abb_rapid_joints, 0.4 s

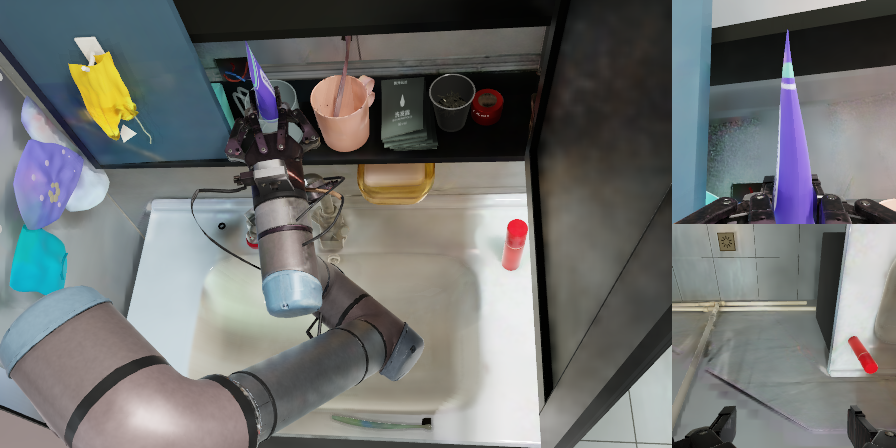R joints 44 -127 110 -94 -70 -41, 371 -367 427, 50 0 -87, 2 100 1, 88. L joints 51 -75 121 -243 -41 -163, 614 240 438, 96 20 18, 21 -98 -5, 30. Camera -1 -8 1181, 47 15 -87, 7 -99 -13
T_ROB_R: MoveAbsJ [43.6,-127.4,109.9,-93.6,-69.6,-40.6], vmax, fine, tool0;
T_ROB_R: g_MoveTo 87.6;
T_ROB_L: MoveAbsJ [50.9,-74.7,121.2,-243.4,-40.9,-163.4], vmax, fine, tool0;
T_ROB_L: g_MoveTo 30.4;

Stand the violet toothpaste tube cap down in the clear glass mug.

T_ROB_L: MoveAbsJ [51.1,-81.1,123.3,-226.5,-40.6,-170.0], vmax, fine, tool0;
T_ROB_L: g_MoveTo 0.3;
